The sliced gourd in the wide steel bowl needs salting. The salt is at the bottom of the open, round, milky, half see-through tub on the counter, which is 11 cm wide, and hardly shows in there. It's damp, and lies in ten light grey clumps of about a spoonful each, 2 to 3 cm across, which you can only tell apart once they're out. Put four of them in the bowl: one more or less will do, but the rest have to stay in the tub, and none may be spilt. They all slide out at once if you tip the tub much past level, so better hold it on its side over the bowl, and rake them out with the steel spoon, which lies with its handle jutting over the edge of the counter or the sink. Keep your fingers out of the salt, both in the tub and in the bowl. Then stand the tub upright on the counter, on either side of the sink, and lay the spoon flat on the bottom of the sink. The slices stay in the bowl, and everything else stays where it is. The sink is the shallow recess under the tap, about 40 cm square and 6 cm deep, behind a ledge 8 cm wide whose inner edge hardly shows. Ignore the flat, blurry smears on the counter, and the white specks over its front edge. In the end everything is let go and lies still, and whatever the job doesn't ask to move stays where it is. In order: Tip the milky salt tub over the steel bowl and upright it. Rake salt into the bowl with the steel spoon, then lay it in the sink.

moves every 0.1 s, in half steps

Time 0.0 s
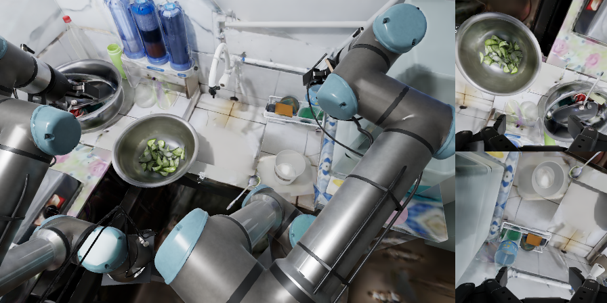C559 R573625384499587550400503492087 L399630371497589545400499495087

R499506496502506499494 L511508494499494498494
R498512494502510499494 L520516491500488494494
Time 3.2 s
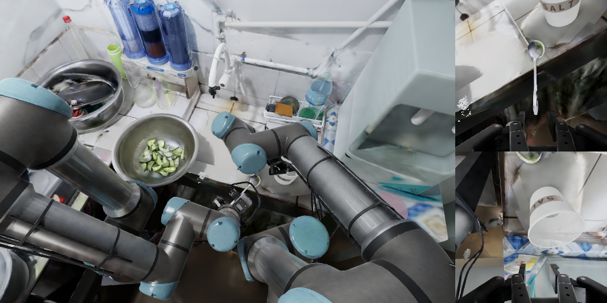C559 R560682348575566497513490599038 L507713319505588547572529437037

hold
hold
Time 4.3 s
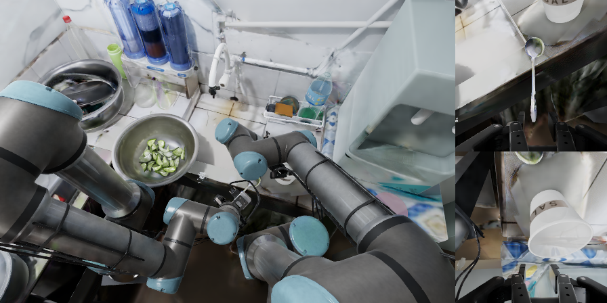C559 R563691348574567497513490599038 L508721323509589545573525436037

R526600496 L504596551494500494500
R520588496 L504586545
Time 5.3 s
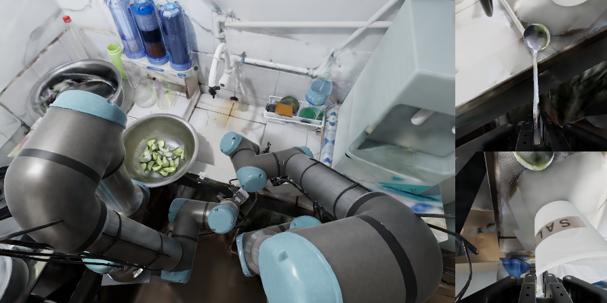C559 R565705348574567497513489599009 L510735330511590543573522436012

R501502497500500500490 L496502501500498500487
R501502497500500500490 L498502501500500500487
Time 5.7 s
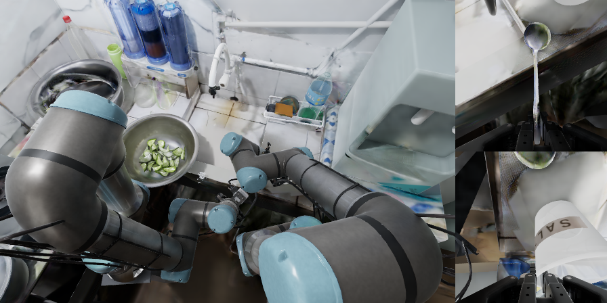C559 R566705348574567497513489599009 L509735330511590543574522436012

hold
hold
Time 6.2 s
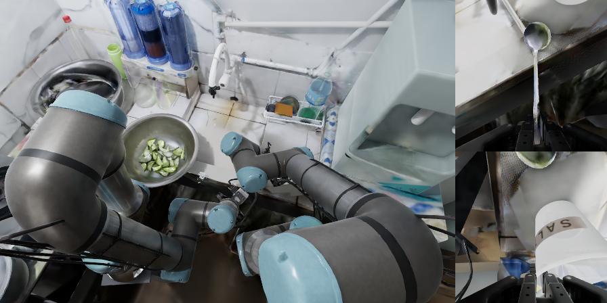C559 R566705348574567497513490599009 L509735330511590543573522436012

R482466502499512504490 L495464497498494501490
R459450502500530513490 L488448495496488499490
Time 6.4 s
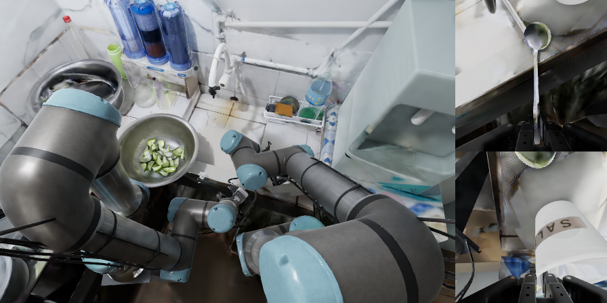C559 R565704348574567495516490598009 L508733330510590543574522436012

R438440503500546519490 L481436493494484500490
R411432505500564527490 L472428490490476501490
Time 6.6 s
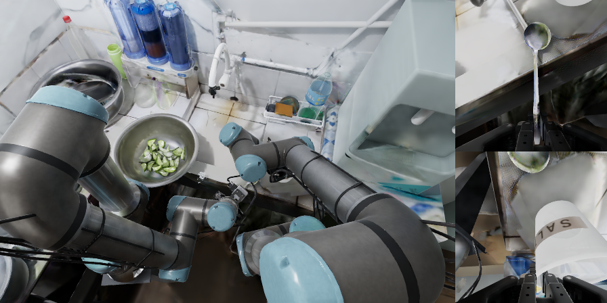C559 R562701348571570489524491597010 L507730330508590542576522438012

R393428506501580535490 L462424487487472500490
R378426511502590539490 L455422485487468500490
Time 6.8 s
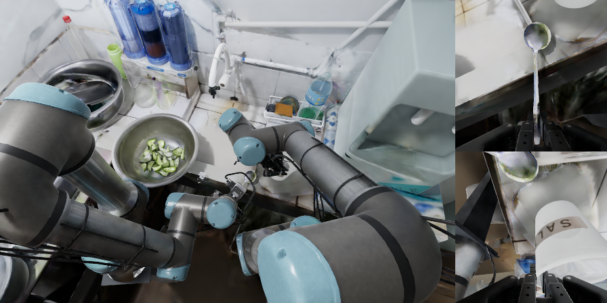C559 R556697348563575479539493592010 L505725329506591540579521442012

R366424515503596543490 L449422485487466500490
R360424521508598546490 L444422482487464500490
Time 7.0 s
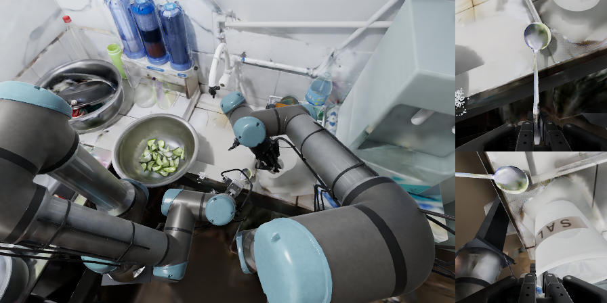C559 R548692349551580468557497582010 L502721328503592538583519447012

R355426527511598547490 L440424483487464500490
R353426534515598548490 L436426482487462500490
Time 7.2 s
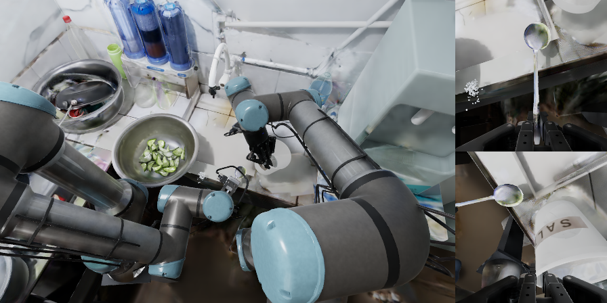C559 R539688350535585461573502569010 L499716327500593536586518453012

R353428538518598549490 L431428482487462500490
R350430543520596550490 L429430482489462499490
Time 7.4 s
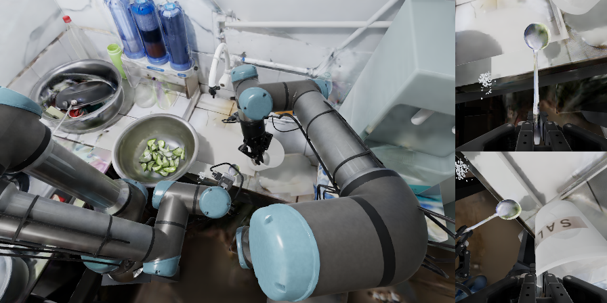C559 R530684352518589458585508553010 L495712326497594533590517459012

R347432548523596552490 L426432484489462499490
R347434552525594553490 L422434485491464499490
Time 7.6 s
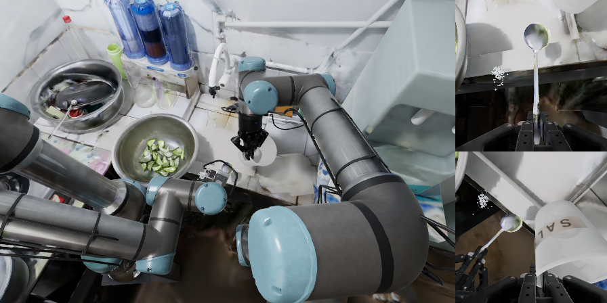C559 R521681355500592461592515535010 L490708325495595531593516466012

R345436559528592554490 L420436485491464499490
R343438562528592556490 L416438487491464499490
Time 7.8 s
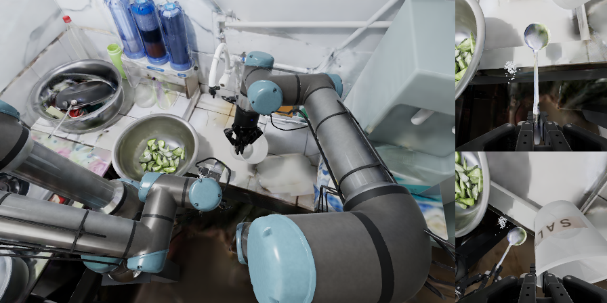C559 R512677358483593468595524518010 L485705324493595529595515473012

R344442564529590558490 L412440488491464499490
R341444567529588560490 L409444491493464498490
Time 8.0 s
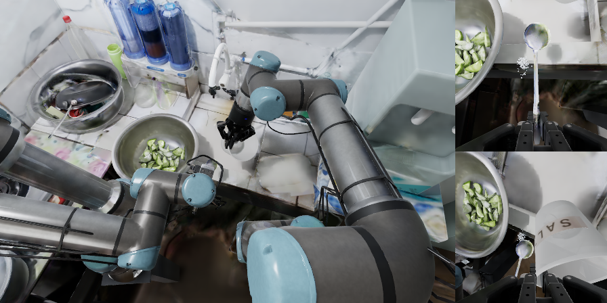C559 R502674362467592479594534501010 L480701324491596527597515480012

R339448569532586561490 L403446493493464498490
R338452572531584566490 L401448498494466495490
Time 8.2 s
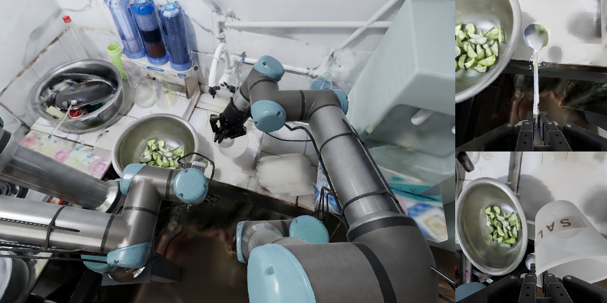C559 R493671367453588493588546487010 L474698323489596525598514487012

R336454571532582568490 L396450501494466495490
R337462568530576568490 L392454509496468495490
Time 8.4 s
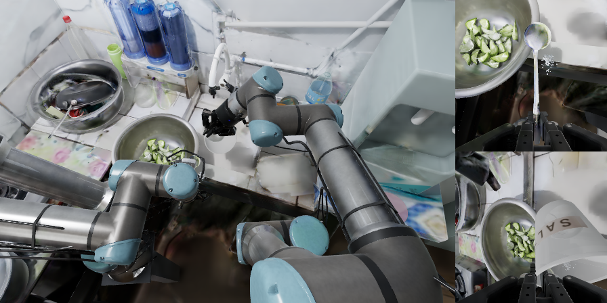C559 R483669372442581509577558476010 L468695323488597523599513494012

R371470549524558555490 L416466507497476497490
R374476546521554554490 L414468512498476494490
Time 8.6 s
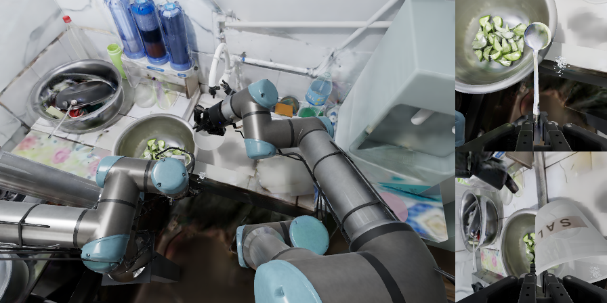C559 R475668376435572522566569470009 L462693324488597521599513499012

R401482531516540543490 L438476509499484496490
R394488537517540547490 L424476520501482496490
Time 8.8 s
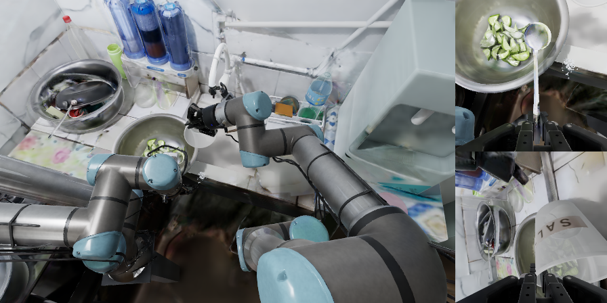C559 R468667379430565531556576467009 L458691325488597521599512503012

R412492528515532539490 L442482516501488496490
R397498539517538547490 L426478525501484496490
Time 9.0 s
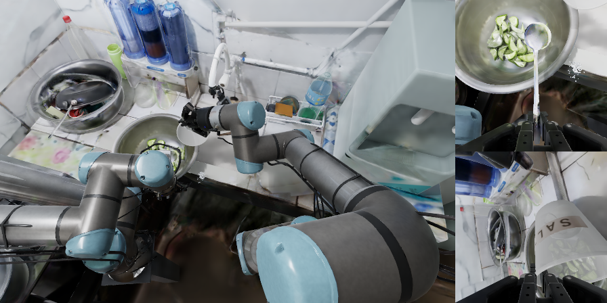C559 R463666381428558538547581465009 L454690326488597520599511506012

R415500529513530540490 L443484520501488496490
R394510537514534550490 L422482537502488493490
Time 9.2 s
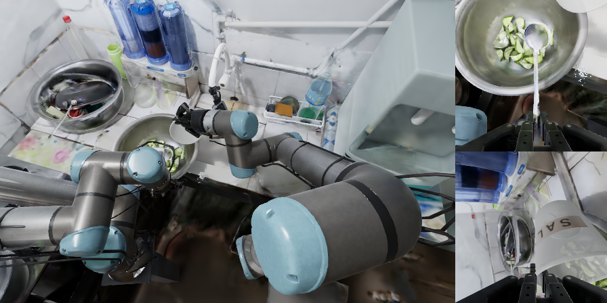C559 R457666384426550545537586465009 L450689327488597520599510509012

R412510528511526543490 L439486532503492495490
R387520535514530557490 L418484547504492492490
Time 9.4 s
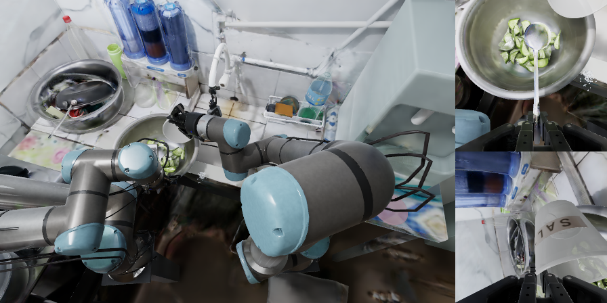C559 R451667386425542551526590465009 L446688329489597520599509511012

R379530536515530562490 L408488560504494492490
R368542540515528569490 L398490574506494492490
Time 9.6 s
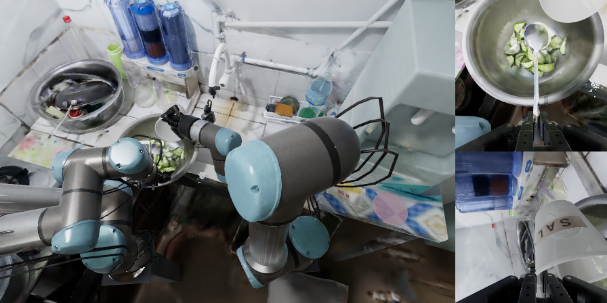C559 R444669389424531557513594467009 L441688333490597521599508513012

R384544530513522561490 L409492571506496492490
R404542520510516551490 L422494564506498494490
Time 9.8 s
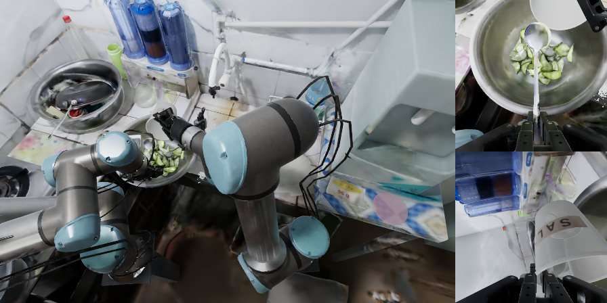C559 R437671391424519562499595470009 L435687337492597522599506514012

R436532510507510536490 L447496544505500494490
R461520504505504522490 L467498527
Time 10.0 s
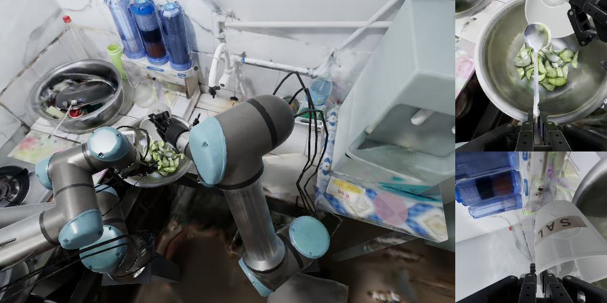C559 R433674392424511565490595472009 L431687340493597523599504514012

R479512500502502512490 L481498514
R489504499502500506490 L492498507
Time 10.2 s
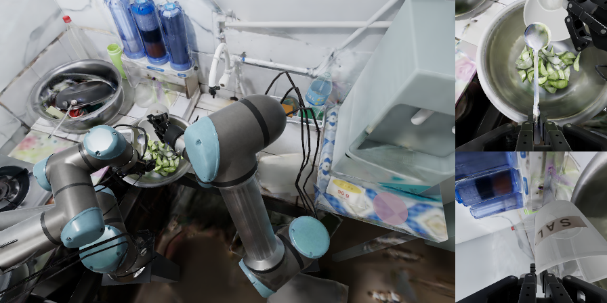C559 R431675392425509565487595472009 L430687341493597523599504514012

R494502500 L497500503
R496500499
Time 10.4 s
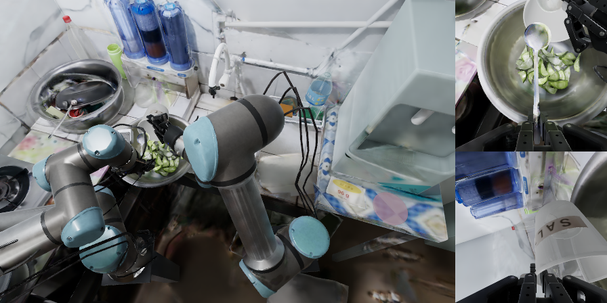C559 R431675392424508565487595472009 L429687342493597523599503513012

hold
hold
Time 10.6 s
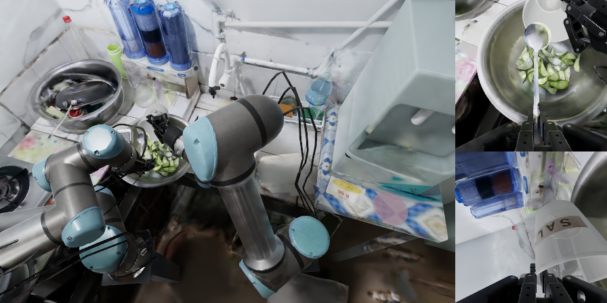C559 R431675392424508565486595473009 L429687342494597523599503513012

hold
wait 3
L497492505491502499490
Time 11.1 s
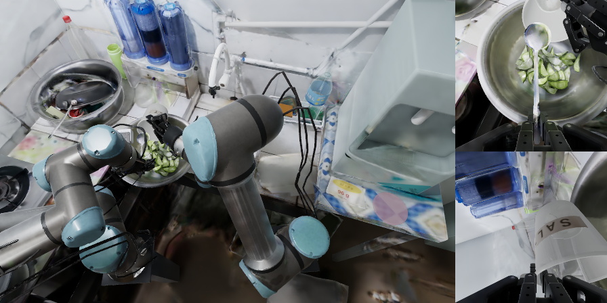C559 R430675392424508565486595473009 L429687342494597523599503514012

L494486508483506499490
R501498497503500501490 L488468521462516493490
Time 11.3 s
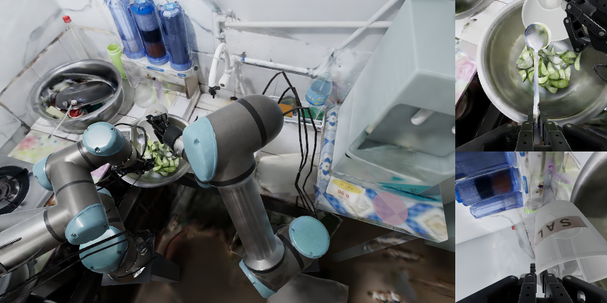C559 R430675392424508565486595472009 L429686342494598520599504512012

R501496496504500501490 L483454533443524491490
R502496493507500502490 L478440543424532486490
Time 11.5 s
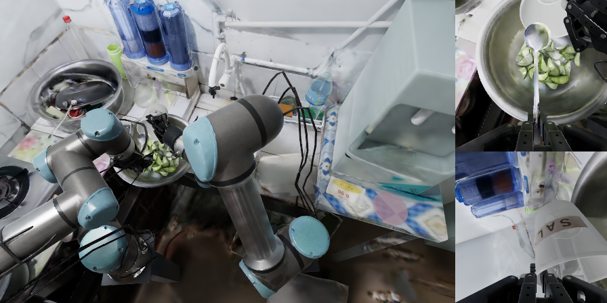C559 R431674392424507565486595473009 L428684343495599509600504508012

R501498491509500501490 L474430552412538481490
R501500491508500500490 L472428559408538481490
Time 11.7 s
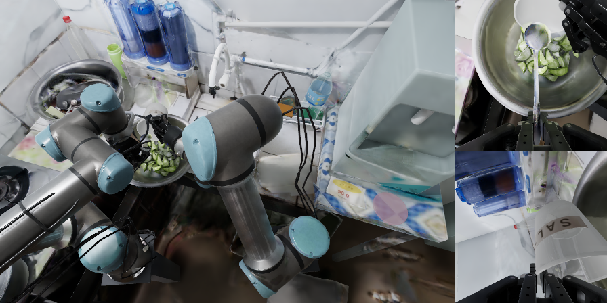C559 R431674391424506565486596475009 L427680345497600491600503499012

R501500489508500500490 L471428562405538479490
R501500489508500500490 L480438563413530483490
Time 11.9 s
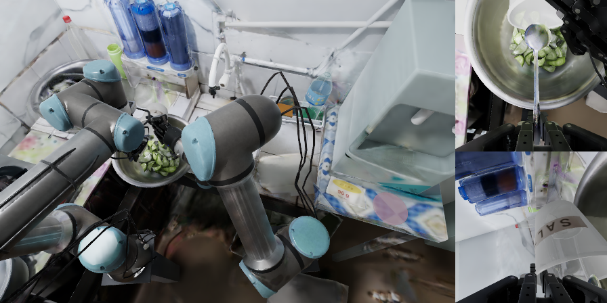C559 R431674391424504565486596477009 L425675349499596472600498491012

R501500489511500501490 L490450562423522489490
R500500485515500502490 L501464556439514494490
